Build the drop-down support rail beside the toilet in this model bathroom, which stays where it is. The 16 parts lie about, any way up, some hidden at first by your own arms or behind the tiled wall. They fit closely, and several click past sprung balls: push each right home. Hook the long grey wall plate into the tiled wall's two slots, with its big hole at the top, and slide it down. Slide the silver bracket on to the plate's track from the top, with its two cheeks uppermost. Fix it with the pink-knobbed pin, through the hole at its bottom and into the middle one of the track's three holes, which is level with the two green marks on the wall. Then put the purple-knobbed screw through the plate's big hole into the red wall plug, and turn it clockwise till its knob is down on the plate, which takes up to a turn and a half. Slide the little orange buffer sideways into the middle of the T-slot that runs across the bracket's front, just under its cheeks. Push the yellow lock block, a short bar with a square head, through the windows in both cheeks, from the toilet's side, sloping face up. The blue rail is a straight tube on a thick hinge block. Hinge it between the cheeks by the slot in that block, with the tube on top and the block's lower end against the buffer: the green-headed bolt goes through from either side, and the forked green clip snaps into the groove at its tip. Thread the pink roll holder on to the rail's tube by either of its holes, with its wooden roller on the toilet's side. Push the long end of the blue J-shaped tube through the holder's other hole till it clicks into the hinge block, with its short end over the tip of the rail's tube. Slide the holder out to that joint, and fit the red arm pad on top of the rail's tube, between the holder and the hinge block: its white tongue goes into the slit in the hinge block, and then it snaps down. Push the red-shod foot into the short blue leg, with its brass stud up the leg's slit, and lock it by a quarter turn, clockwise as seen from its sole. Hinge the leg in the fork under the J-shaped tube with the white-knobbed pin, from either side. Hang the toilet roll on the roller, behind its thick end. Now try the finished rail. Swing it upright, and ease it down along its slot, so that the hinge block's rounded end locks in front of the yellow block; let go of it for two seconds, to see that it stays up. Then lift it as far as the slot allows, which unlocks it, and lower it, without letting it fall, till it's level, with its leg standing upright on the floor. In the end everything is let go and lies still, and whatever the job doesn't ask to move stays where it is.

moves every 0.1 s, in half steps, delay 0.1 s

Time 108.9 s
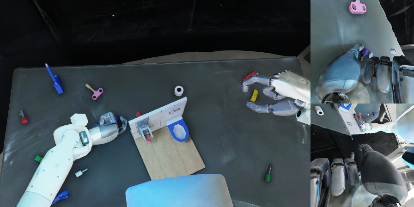C571 R565677315422562499517521404028e641652221 L464757325517549586598489486031e414694223

hold
hold
L500500500500500500467
L500500500500500500467
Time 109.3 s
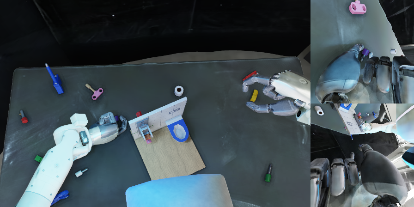C571 R565677315422562499517521404028e641652221 L464757325517549586598489486025e414694224

L500500500500500500484
L500500500500500500484
L500500500500500500484
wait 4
L500492500
L500484500
L500474500
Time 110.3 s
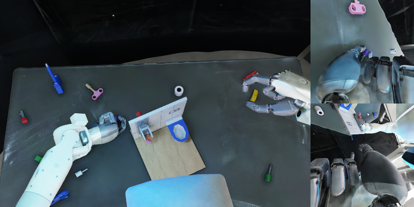C571 R565677315422562499517521404028e641652221 L464756325517549586598489486018e413693223

L500468500
L498470500e480476502
L498472500e482476502
L498484500
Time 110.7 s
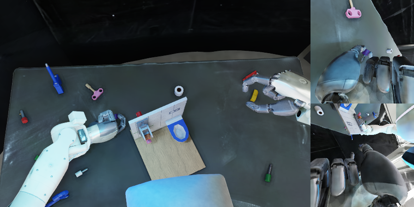C571 R565677315422562499517521404028e641652221 L464750325517549586598489486018e411690223

hold
hold
hold
L497482506504500504490
L497466512507502511490
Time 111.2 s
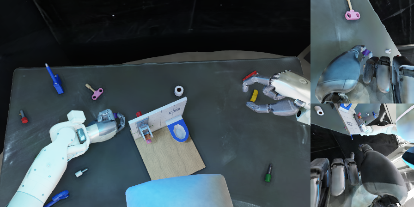C571 R565677315422562499517521404028e641652221 L464748325517548586599490486018e409689223

L491454531520504528490
L488450547530506543490
L487446553536508549490
L487446557538508549490
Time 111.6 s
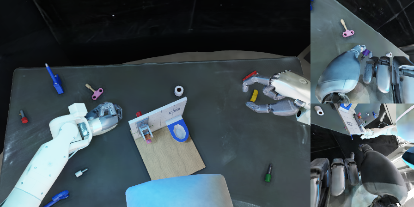C571 R565677315422562499517521404028e641652221 L462738333510536593597517483018e408686225

L493440558542508548490
L497434558544508546490
L503424554546508544490
L510418551546510544490
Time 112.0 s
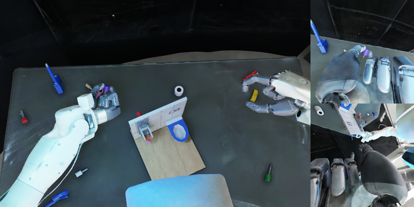C571 R565677315422562499517521404028e641652221 L460725345507508599583555490018e409684230

L516412546548510542490
L523406540549512540490
L533404531549514538490
L540402526551514539490
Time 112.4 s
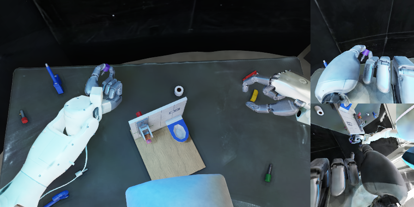C571 R565677315422562499517521404028e641652221 L463706355518475595561579509018e410681235

L547404516551516537490
L553402509549516536490
L562406499549518536490
L567410492551520537490
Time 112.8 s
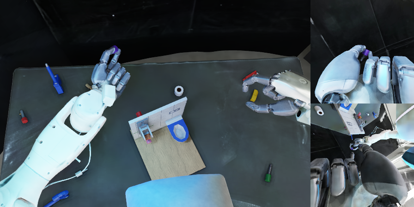C571 R565677315422562499517521404028e641652221 L474685358539450577540585535018e411678241

L572418480549522536490
L575424472549522536490
L577434465547524536490
L580442459547524536490
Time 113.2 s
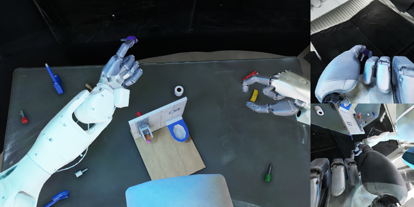C571 R565677315422562499517521404028e641652221 L489667353565441547525576560018e413673245

L581454451547524538490
L581462447547526538490
L577476443545526538490
L576488440543526540490
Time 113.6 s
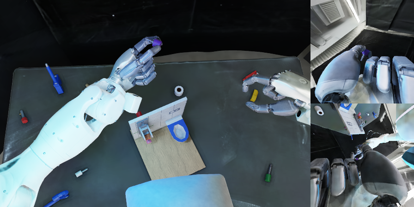C571 R565677315422562499517521404028e641652221 L506658343587453513519557580018e414668250

L572500438543526540490
L568510438542526542490
L560522439542526542490
L553532440540526544490
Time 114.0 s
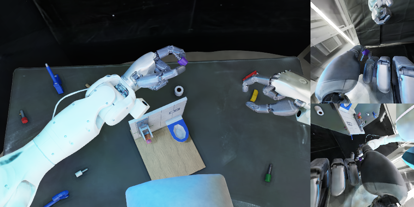C571 R565677315422562499517521404028e641652221 L522659329597483484521535591018e416662253

L547542446540526544490
L541548449540526546490
L532558455538524546490
L528566460538522546490
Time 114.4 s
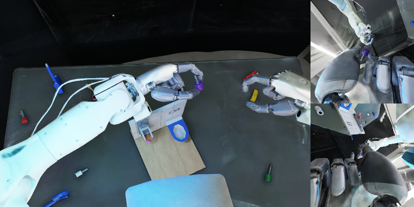C571 R565677315422562499517521404028e641652221 L531669318591523466531515594018e418656257

L525568466535520541490
L525566470531518537490
L522548476520510524490
L521528484509504511490
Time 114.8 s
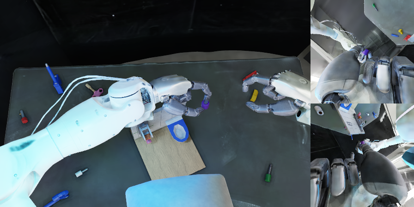C571 R565677315422562499517521404028e641652221 L537683310575556464541503591018e422652260

L513514493
L504502498
hold
hold
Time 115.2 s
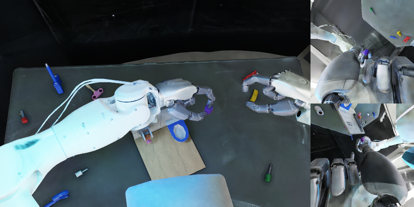C571 R565677315422562499517521404028e641652221 L539685309572559465542502591018e423652261

R512492495496498502500
R525482490493498505500
R510498481478496518500
R492518471463490529500
R475534466457486536500
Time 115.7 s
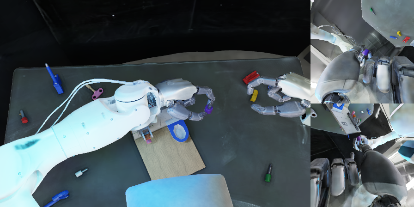C571 R567676311416553490519511402028e641651220 L539685309572559465542502591018e423652261

R463542463456486538500
R457542462456488538500
R457538462456488540500
R461534462458488542500
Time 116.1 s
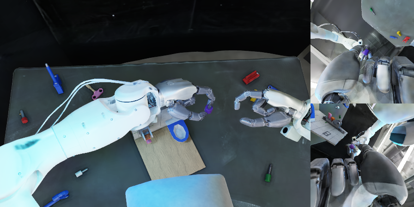C571 R559684303407520469529486405028e639660223 L539685309572560465542502591018e423652261

R463532465458490542500
R465528469458492542500
R467524469460492543500
R472520473460494545500
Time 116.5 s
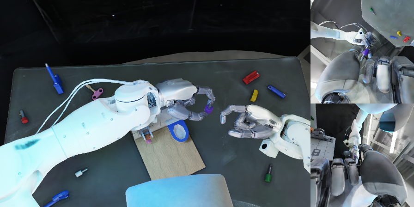C571 R551690296410479462543469415028e636671224 L539685309572560465542502591018e423652261

R476516478460498547500e473566484
R479514484462500547505e468570477
R481516488462500547505
R485514493462502547500
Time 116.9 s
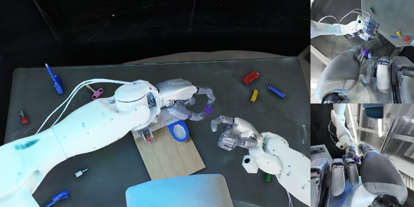C571 R547693292425439473556463426031e630684221 L539685309572560465542502591018e423652261

R488512497464502547500
R490512503464504547500e453562466
R489512509464506547500e447564459
R489514513464506549500
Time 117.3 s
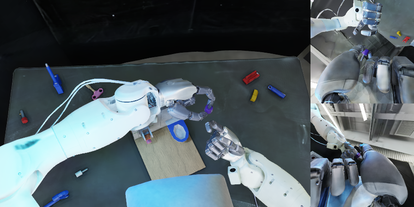C571 R545695293452413496567466435032e622695217 L539685309572560465542502591018e423652261

R488512517464504547500
R484508525464502547500
R481504530466502547500e441544481
R477490536468500543500e443538485
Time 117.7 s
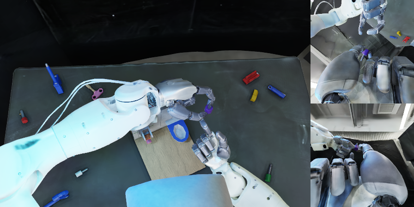C571 R542698298486404523576474441032e613703214 L539685309572560465542502591018e423652261

R476480540470498540500
R485474533484496525500
R492472521493498511500
R497484510
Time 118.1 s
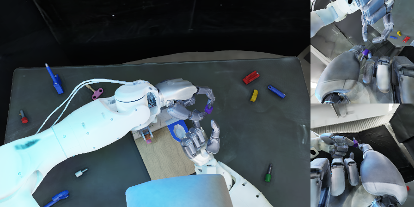C571 R539694305507409540582483446032e605708213 L539685309572560465542502591018e423652261

R500494502
hold
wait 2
R503486506497502508500
R505470514495504514500
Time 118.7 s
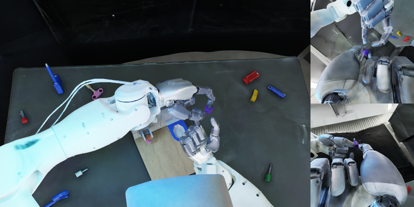C571 R539692306510409541582484446032e605709214 L539685309572560465542502591018e423652261

R503474512497502510500
R501486506
R502488504
R502488504
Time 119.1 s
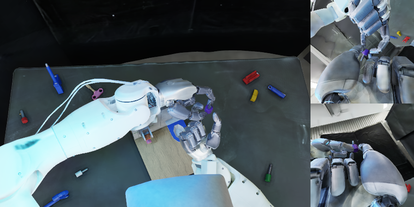C571 R539687308515411543582488445032e604709215 L539685309572560465542502591018e423652261

R502492504e495504493
R500494502e493504491
R498498500500500500466
R498500500502500500466
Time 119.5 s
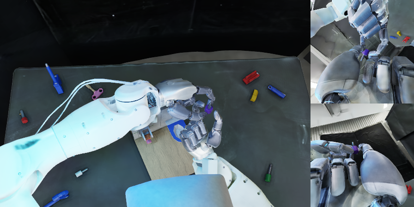C571 R540686309515411543582488445025e603709214 L539685309572560465542502591018e423652261

R498500500500500500485
R498500500500500500485
R498500500500498498485
hold
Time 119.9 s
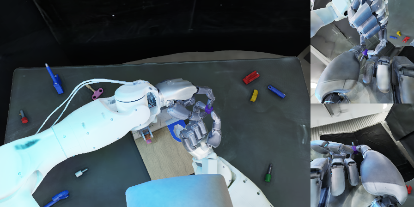C571 R540686309515411542582488444017e603709214 L539685309572560465542502591018e423652261

hold
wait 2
L500500500500500500518
L500500500500500500518
L500500500500500500514
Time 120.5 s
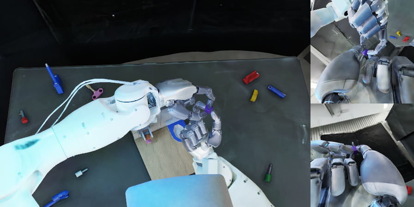C571 R540686309515411542582487445017e604709214 L539685309572560465542502591023e423652261

hold
hold
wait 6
L494496501
L486490505
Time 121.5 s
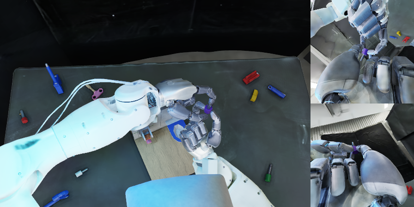C571 R539686309514411542583487445017e604709214 L539685309572560465542502591031e423652261

L475480512
L468474517
L479484512
L494496503
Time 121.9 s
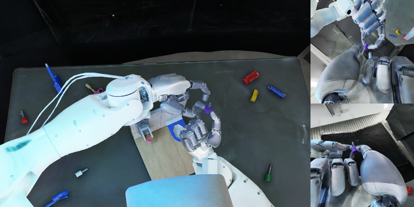C571 R539686309514411542583487445017e604709214 L534681311572560465542502591031e421650260

hold
hold
R512502495496498504490
R525504490491496507490
R536540473477490512490
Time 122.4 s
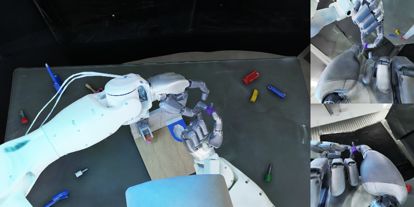C571 R541686308516412545583488446017e606708212 L533681311572560465542502591031e421650259

R546574458462484517490
R540592455454482518490
R532596459448482520490
R517588467448482522490
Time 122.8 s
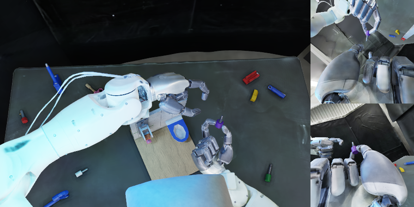C571 R550702301521432570590486460017e616701204 L533681311572560465542502591031e421650259

R504580476448482522490
R487570487448482524490
R475562492450482526490
R456550494451478528490
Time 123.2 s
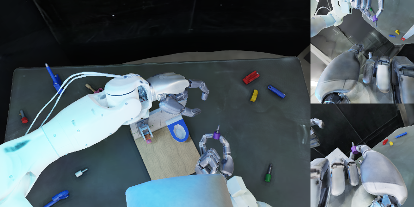C571 R550719297519469593597490477017e623694201 L533681311572560465542502591031e421650259

R442540495453476528490
R424520495456474526490
R410506496457470528490
R398486495466464525490e484520541
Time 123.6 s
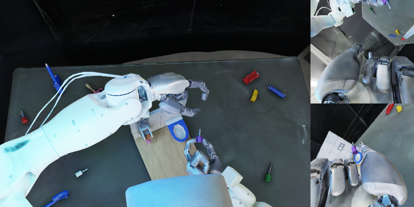C571 R536726295503507600600506497017e622695204 L533681311572560465542502591031e421650259

R390470492470460523490e476524548
R390456492478460518490
R392446495487462515490
R403446502491468509490
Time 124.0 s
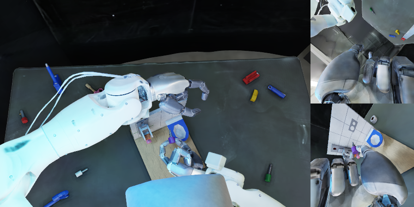C571 R513720294472525593595523522017e617700214 L533681311572560465542502591031e421650259

R417450509498472504490
R445464513500484502490
R466478517500494500490
R483492509
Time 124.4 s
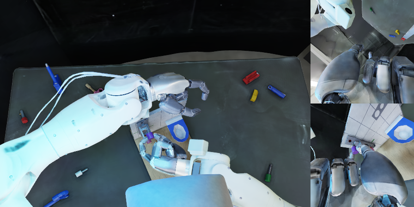C571 R498711296457527586589527536017e608705224 L533681311572560465542502591031e421650259

R496498502
hold
hold
R498500504502498502490
R495500508
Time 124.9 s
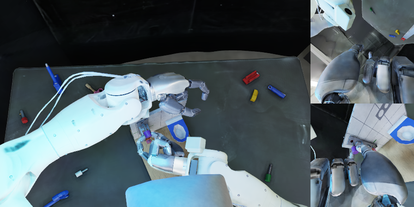C571 R497710297456527586589527537017e607706225 L533681311572560465542502591031e421650259

R497498508502500500490
R497498506
hold
hold
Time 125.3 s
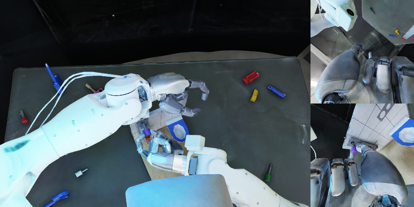C571 R496710298456526586589527538017e606706226 L533681311572560465542502591031e421650259

hold
hold
R500500500502498500490
hold
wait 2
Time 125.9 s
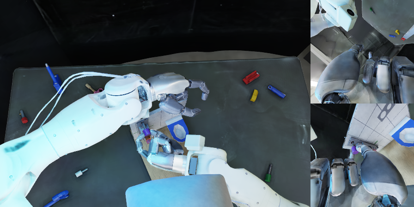C571 R496710298455525586588526538017e606706226 L533681311572560465542502591031e421650259

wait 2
R498500502
R495500506
R495498508
R495500508
R497500506
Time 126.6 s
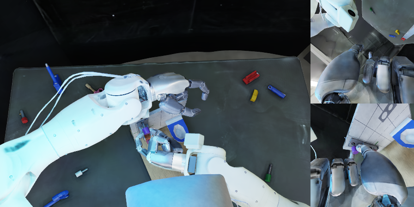C571 R496710299455525586588526539017e605706227 L533681311572560465542502591031e421650259

hold
hold
hold
R498500504
R495500510
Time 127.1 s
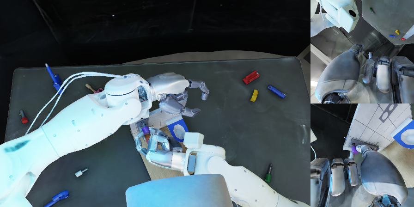C571 R495710300455525586588526539017e605706228 L533681311572560465542502591031e421650259

R495500510
R497500508
hold
hold
